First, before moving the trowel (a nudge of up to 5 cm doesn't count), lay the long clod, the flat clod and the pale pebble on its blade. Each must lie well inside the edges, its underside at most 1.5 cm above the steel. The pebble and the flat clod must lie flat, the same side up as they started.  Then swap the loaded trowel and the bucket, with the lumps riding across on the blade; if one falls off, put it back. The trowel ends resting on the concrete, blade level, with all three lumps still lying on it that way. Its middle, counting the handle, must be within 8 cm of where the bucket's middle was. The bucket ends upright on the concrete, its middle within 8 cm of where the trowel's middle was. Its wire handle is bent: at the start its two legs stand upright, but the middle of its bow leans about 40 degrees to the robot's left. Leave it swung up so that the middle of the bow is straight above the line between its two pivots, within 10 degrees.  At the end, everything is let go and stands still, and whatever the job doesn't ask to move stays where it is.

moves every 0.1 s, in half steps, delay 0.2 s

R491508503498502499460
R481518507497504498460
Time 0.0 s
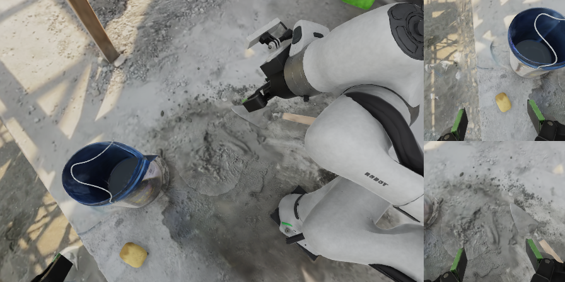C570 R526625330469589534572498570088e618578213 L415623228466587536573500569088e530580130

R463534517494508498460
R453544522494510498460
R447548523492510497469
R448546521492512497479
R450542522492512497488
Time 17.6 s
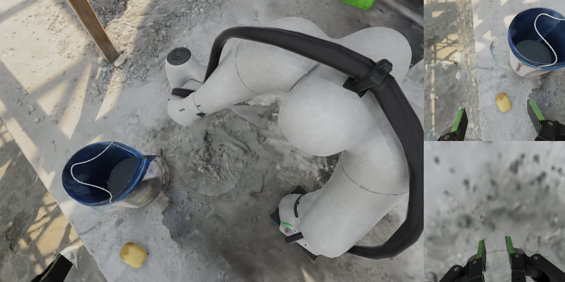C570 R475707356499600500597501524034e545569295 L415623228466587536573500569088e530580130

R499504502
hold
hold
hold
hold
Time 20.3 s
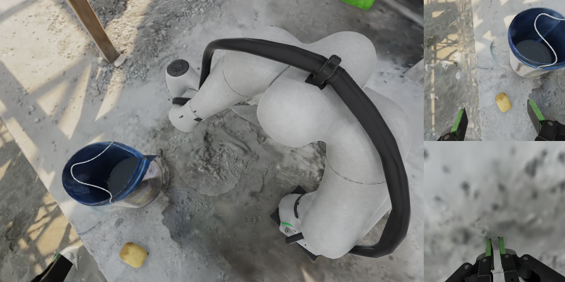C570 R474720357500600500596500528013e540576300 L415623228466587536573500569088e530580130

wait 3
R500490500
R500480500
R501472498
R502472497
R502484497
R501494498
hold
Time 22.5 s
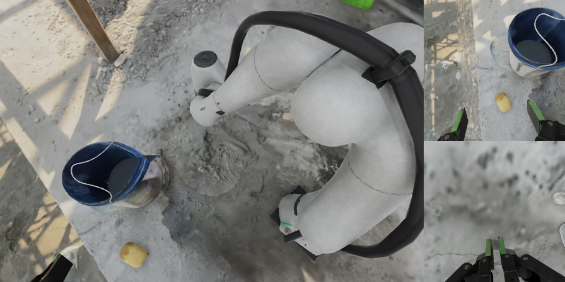C570 R498713359500600500588500548013e552567296 L415623228466587536573500569088e530580130

R570498502500484500490
R571498505500482500490
R569498507499482502490
R569498504501484503490
R569496504500484500490
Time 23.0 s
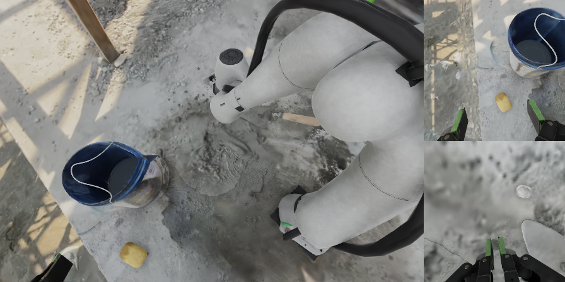C570 R517714361500600500579500562013e560564295 L415623228466587536573500569088e530580130

R571498505500482500490
R569498507500482500490
R568498506502484501490
R539498502502492501490
R532500502500492500490
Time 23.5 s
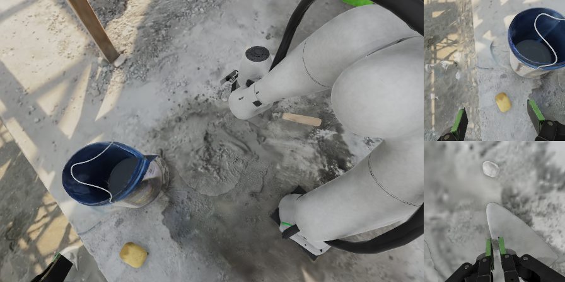C570 R535713362500600500568500573013e566562293 L415623228466587536573500569088e530580130

R531504503500490500490
R543504504500490500490
R529504502500492500490
R514508500
R509512501
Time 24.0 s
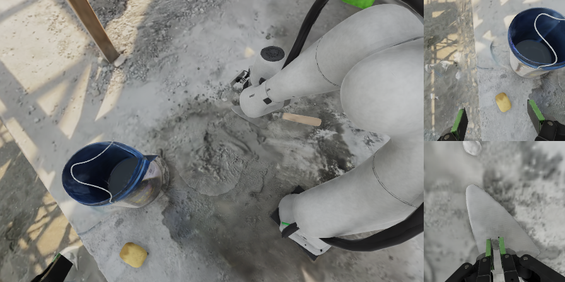C570 R543714363500600500562500578013e569562294 L415623228466587536573500569088e530580130

R509518501
R508516503
R505512503
R502512504
R501514503
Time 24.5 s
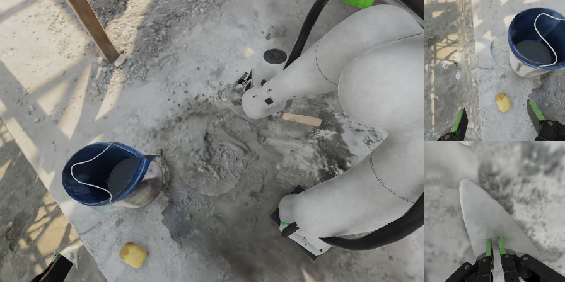C570 R545717363500600499562501578013e569563296 L415623228466587536573500569088e530580130

R501510503
hold
hold
R500500500500500500515
R500500500500498500515
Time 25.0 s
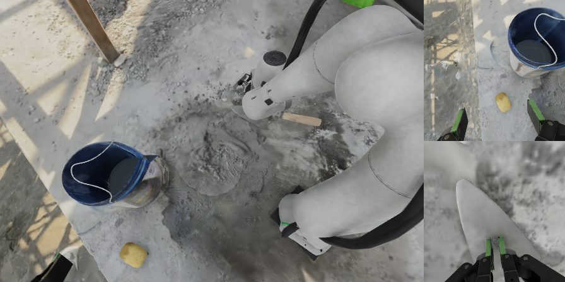C570 R545719363500600499562500579013e569564297 L415623228466587536573500569088e530580130

R500500500500498500515
R500500500500500500507
R500500500
R500500500
hold
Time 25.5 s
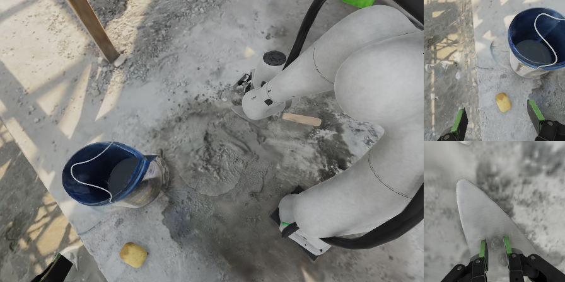C570 R545719363500600499562500579028e569563296 L415623228466587536573500569088e530580130

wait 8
R500488500
R500476500
R494460501500498500511
R489454502500496500511
R479466510500482500509
R471482515499468502500
R464496522499466502500
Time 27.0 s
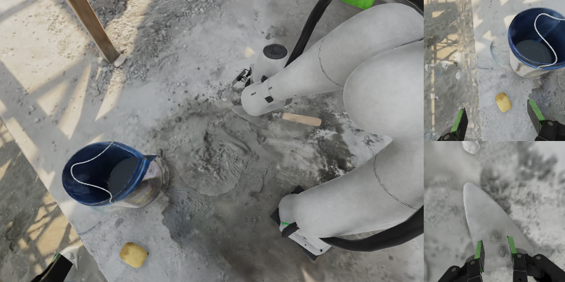C570 R543710365500600500556499583039e569561292 L415623228466587536573500569088e530580130

R463498524499466502500
R460498524498466499500
R459498523498466499500
R459498526500466500500
R460498524500466500500
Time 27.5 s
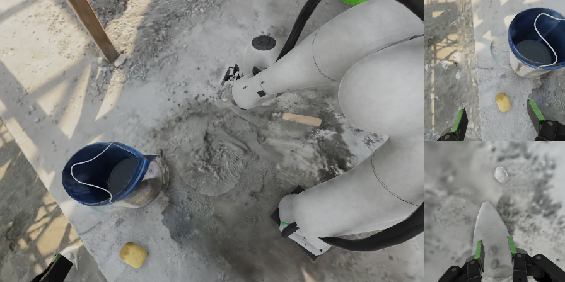C570 R533709370500600500526500597039e568562295 L415623228466587536573500569088e530580130

R462496523500464500500
R460496524498464499500
R459498526498466499500
R463498524500468500500
R476500515500480500500
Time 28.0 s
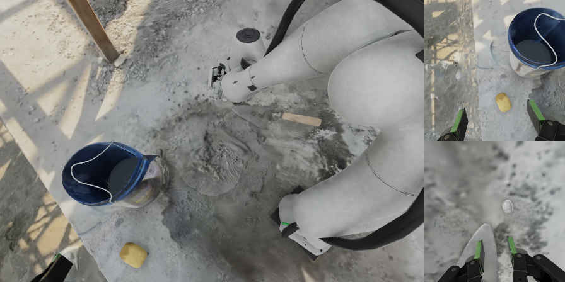C570 R522708376500600500493500600039e566565299 L415623228466587536573500569088e530580130

R484498511500486500500
R482498512500482500500
R478500512499484502500
R484500511498488499500
R490500508498490499500
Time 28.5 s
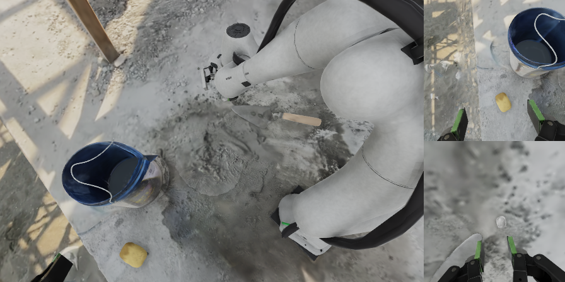C570 R516708380500600500476500597039e565567302 L415623228466587536573500569088e530580130

R490500505500490500500
R488500507500490500500
R487500509500490500500
R487500509500492500500
R494500506
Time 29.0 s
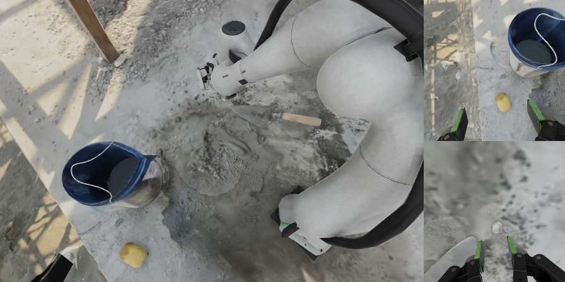C570 R513707381500600500467500594039e564569304 L415623228466587536573500569088e530580130

hold
hold
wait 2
R502512501500502500500
R502520501500504500500
R503540502500506500500
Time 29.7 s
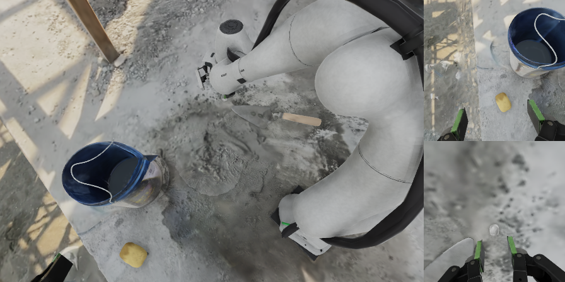C570 R513708382500600500465500594039e563570306 L415623228466587536573500569088e530580130

R502548504500508500500
R501536503
R500522504
R499516502
R500520500
